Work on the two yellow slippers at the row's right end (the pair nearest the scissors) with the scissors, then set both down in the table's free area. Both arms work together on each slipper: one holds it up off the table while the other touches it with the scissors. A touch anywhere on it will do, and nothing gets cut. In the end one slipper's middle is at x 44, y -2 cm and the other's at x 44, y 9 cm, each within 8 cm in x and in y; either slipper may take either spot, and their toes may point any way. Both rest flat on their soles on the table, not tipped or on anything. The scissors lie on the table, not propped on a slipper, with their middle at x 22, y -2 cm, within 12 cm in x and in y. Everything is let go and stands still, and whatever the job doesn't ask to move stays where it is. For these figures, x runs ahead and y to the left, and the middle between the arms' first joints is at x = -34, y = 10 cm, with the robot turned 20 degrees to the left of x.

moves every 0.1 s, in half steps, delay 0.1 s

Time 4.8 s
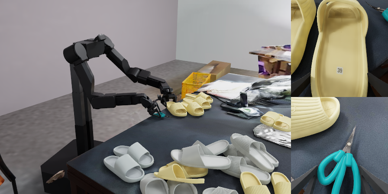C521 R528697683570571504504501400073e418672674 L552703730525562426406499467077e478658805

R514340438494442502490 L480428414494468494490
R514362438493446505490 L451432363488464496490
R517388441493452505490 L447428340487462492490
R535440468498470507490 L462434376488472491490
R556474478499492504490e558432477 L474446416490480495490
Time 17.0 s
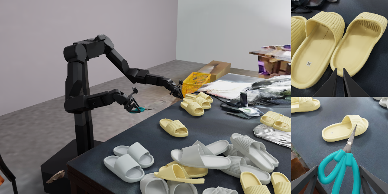C521 R492672636579560510513500401072e381667643 L575693743568561459447501415010e479657807

L494508500
L496506499
L496504499
L496504499
L496504499
L497504499
hold
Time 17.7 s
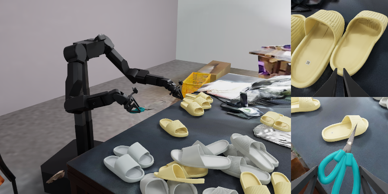C521 R492672636579560510513500401072e381667643 L575694743567562459447501415010e479657806

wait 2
L509508490
L519518481
L522532479
L529524481
L525526493
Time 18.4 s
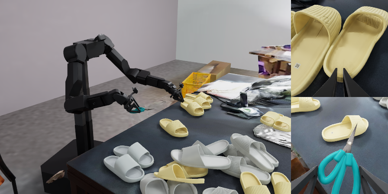C521 R492672636579560510513500401072e381667643 L577699738567561457446500416010e481655802

L517530500
L491524499
L468520494
L445514484
L434514477
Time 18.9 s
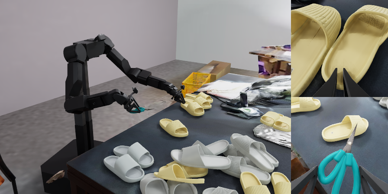C521 R492672636579560510513500401072e381667643 L576700736568561460448501414010e481655799

L439512477
L446512479
L463490486
L476470492
L485468501497520497540
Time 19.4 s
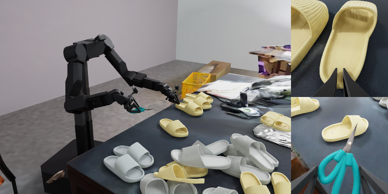C521 R492672636579560510513500401072e381667643 L565700732566563459447500415010e475661803

L490472508493538492540
L503484537497532491540
L507490542499524492540
L504498522499512498540
L511498513502502499528
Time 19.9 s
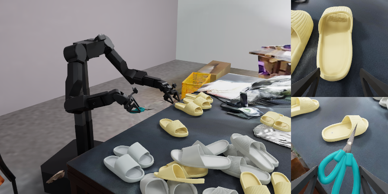C521 R492672636579560510513500401072e381667643 L561697734554558440426500433088e475659811

L513492506500498500513
L512490504
L510490505
L511490507
L510490503
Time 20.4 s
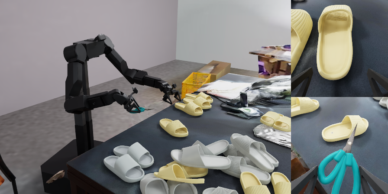C521 R492672636579560510513500401072e381667643 L562697733554558440426500433100e476659811

L508494504
L504500505
L501502504
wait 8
L509516495
L519532489500498500500
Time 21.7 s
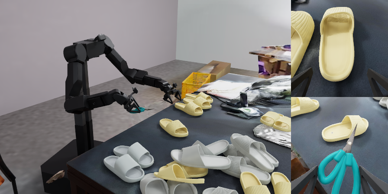C521 R492672636579560510513500401072e381667643 L563697734555557440426500432100e478657809

L531546478
L528550458503500501500
L524538455
L520528461
L512518479
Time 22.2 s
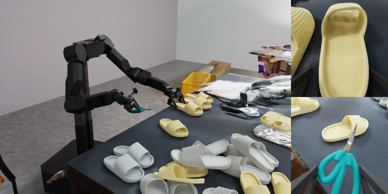C521 R492672636579560510513500401072e381667643 L572704729557557441428500431100e483653801

L500512487
L492510490502502499460
L492508488502502499460
L490508489503504501465
L491506486500504500474
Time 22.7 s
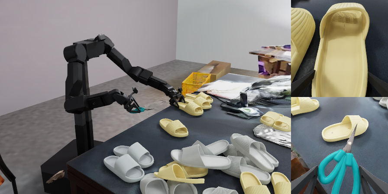C521 R492672636579560510513500401072e381667643 L573704729557557441428500430078e485650798

L492506488500502500474
L492508490501502502474
L495502491
L497502497
hold
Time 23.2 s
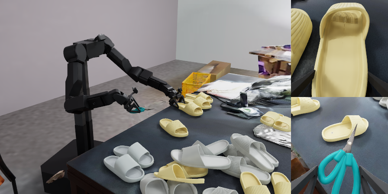C521 R492672636579560510513500401072e382666643 L572704727557557441428500431078e485651797

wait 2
R516496515499494503490 L497480497
R533494533498490507490 L494458494
R568490565498480511490 L473442472497498497490
R587496590497474516490 L456432454494496494490
R602496606498470518490 L434426422491498493490
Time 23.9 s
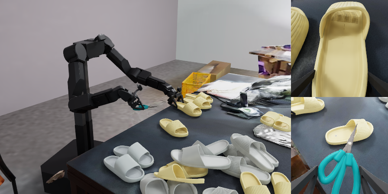C521 R502668645573566516524497403072e394663642 L566701724556563446430502429078e481655797

R601494604498468518490 L421422399488500491490
R600498600497470520490 L411424381486502490490
R599500598497470522490 L411432389488500491490
R604506584500476517490 L433448424492500494490
R611514562500486513490e616426527 L453456447494502494490
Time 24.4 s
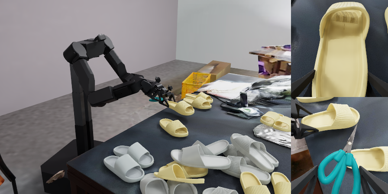C521 R527663669559575531549498413072e423653646 L547692703558560446432500427078e472665791

R580538529500494511490e579442518 L484466478495500493490
R548554508498498511490 L497472492494500496490
R515560501500502511490 L501480497494500496490
R501558502501502510490 L502480499494500496490
R500538511 L502482499
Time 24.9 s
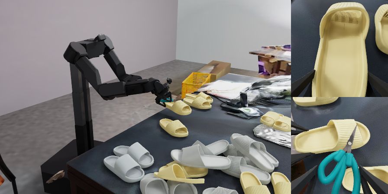C521 R540668671556577531550499413072e437644649 L545690700559559445432501427078e470666789

R496538512 L502482499
R494538513 L503484501
R494540513 L503490503
R494540513 L503496503
R494542513
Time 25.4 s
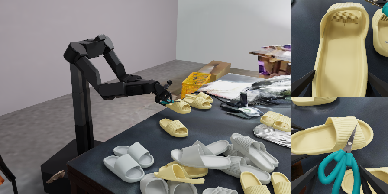C521 R541671671556576531550499413072e437644649 L545688699560557444432500427078e469667789

R493534515
R493530515500498506490
R493526515
R493526515
R492526513
R492526513
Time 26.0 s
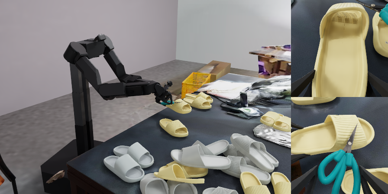C521 R541673671556577531550499413072e437644649 L545688699560557444432500427078e469667789

R493522511
R494518506
R495514504 L502496499
R496510506
R497508503 L502494499
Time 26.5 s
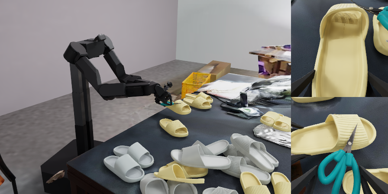C521 R540675672555577532550500414072e438645650 L544689700560558444432500427078e469667789

R497506503 L502496499
R499504503 L504494499
R499504503 L502494499
R499504503 L504494499
L502494499
L502494499
L502494499
L502496499
L502496499
L502496499
L502496499
R481494483 L502496499
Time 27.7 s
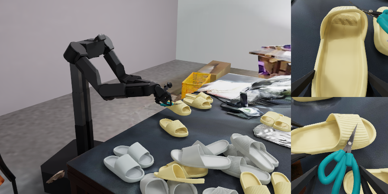C521 R540675673554578532551500414072e435647649 L544689700560558445432500427078e469667788

R461488469 L502496499
R428494436500518494490 L497508486499492498490
R409498405499536490490 L494524477499484496490
R394504400499548485490 L474560450497474497490
R399496402497556480490 L461598440496466499490
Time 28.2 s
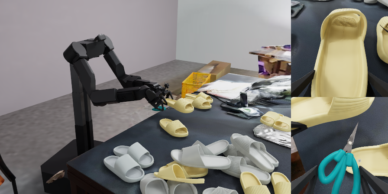C521 R522683659558579519531501405072e417658647 L548684697573548451443502418078e467667783

R401488412498556477490 L451620445499472509490
R398492411497556480490 L452624468504478511490
R400494404495558480490 L473602495508488510490e488500472
R400496404498558482490 L479588507510496511490e502496495
R404514409498548484490 L487560511511502507524
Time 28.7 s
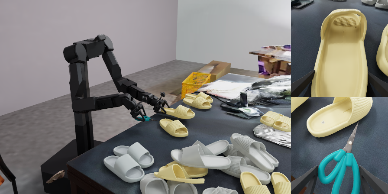C521 R495691638568572485479499402072e388672651 L542700687579547460456498410078e461668768

R409528413497538486490 L494538513508500504524
R432540429497522492490 L494530513506500504520
R451542441497508497490 L489536510506500506500
R477532453 L468530524506500506500
R485524459497506499490 L449520535506500506500e485524548
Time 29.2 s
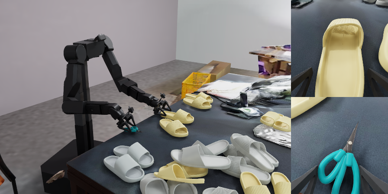C521 R480704626568569474464500407072e372675656 L542701687579548461456500410100e461669771

R498504475499504496529 L439496556e476536576
R497498480500504500529 L436482563
R495496480500504500524 L468470590
R498490482499504498505 L498468607
R496468482 L524468632
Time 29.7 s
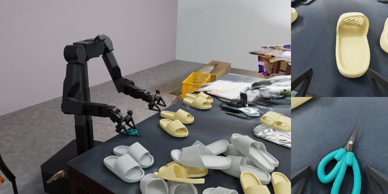C521 R480706625569568474465500407099e371674656 L534694705578548461455501411100e459673790

R493444486 L530468638
R506420504496502495500 L527480624501518504500
R521404522494500489500 L530486613501540504500
R553422558495496485500 L548486623506548500500
R578444587495494485500 L558488621508552499500
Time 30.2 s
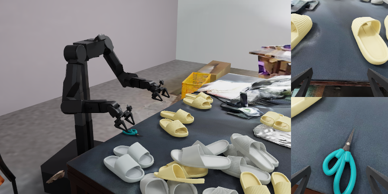C521 R479696628566569471461498408099e374676658 L541686732563549440432498427100e464665819

R597462616499490485500 L558492592508536499500
R604454613498492482500 L549510578508518504500
R601454604496494482500 L516530539505510509500
R599460609496494484500 L504538524507498508500
R598470607497494486500 L497534514505496507500e491510499
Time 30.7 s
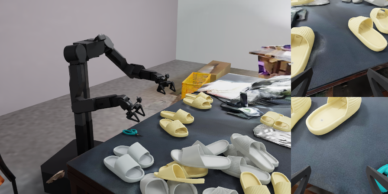C521 R500693656573563473466499406099e389681672 L550681744550549428418501443100e472652834

R598476607498492488500 L495526510
R600486600499496490500 L497522510
R601492598500498494500 L494528506
R598504595 L494528506
R597508588 L495520504
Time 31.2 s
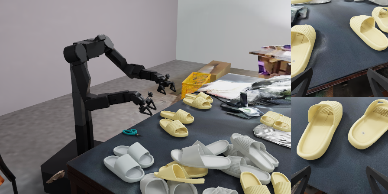C521 R521694683577559475469500405099e407681686 L550683746550550429418501442100e472652834

R575506560 L496510499
R555502542e561472499
R533490509e538482480
R523482492492498496500
R513478476496502495500
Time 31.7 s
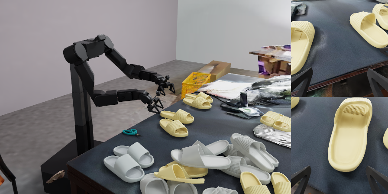C521 R531698696577560477471501404099e419677692 L550684745550550429418500442100e471653834

R511480477
R512478479496502495500
R512476479496502495500
R511480483
R509484490
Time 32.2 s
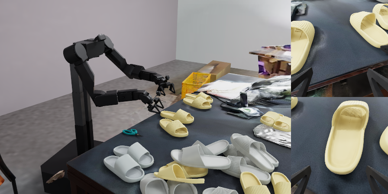C521 R532697693577558475470499405099e419676691 L550684745550550430418500442100e471653834

R503492497
R501496497
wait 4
R512516492500506500500
R522532484500510500500
R530552483501510504500
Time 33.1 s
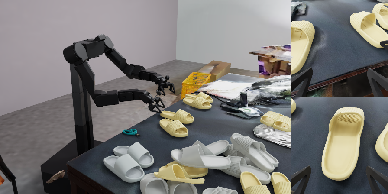C521 R534697689578555471466498406099e422675690 L550684745550550430418500442100e471653834

R536560494504508505500e550470497
R537548495503506508500e553466487
R538530495496498508500
R519520500
R500520506
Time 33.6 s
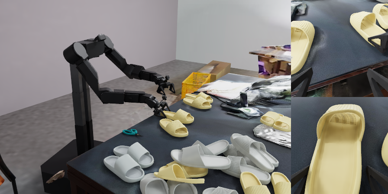C521 R544703685576556467461499408099e431669689 L550684746550550430418500442100e471653834

R493520511501498504460
R494518513501498504460
R494518513501498504465
R493516511501500504471
R494512508503500503471
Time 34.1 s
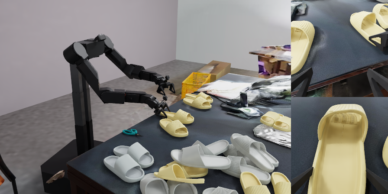C521 R543703685576556468462499408080e432668688 L550684746550550430418500442100e471653834

R497508510503498501471
R498506507
R498506507
R498504505
R499504504
R499504503
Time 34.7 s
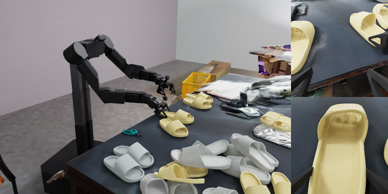C521 R544704686576556468462499408080e432668689 L550684746550550430418500442100e471653834

R499504503
R498504501
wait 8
R498478501499502498490
R498452501497504497490
R501402497494508489490
R507358495493510481490
R509342471491512474490e509486461
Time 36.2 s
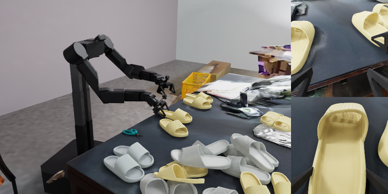C521 R540697686572559464457498410080e431669687 L550684746550550430418500442100e471653834

R505350447491512474490e509482443
R489392393489516483490
R480412350489524483490
R473432342493524486490
R469442341493524487490
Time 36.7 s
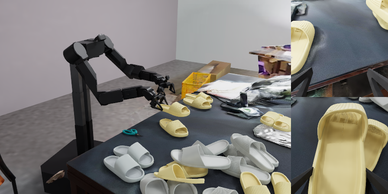C521 R534684666570554453445498417080e428669677 L550684746550550430418500442100e471653834

R466448346493524487490
R463452350494524489490
R462454348497526491490
R462454346495526491490
R469468360493524492490
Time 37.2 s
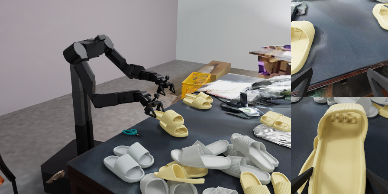C521 R523683633560553440430498429080e422668665 L550684746550550430418500442100e471653834

R476482375493522492490
R490528419498512494490
R497564450501506497490
R500572470501504502490
R501568485501504502490
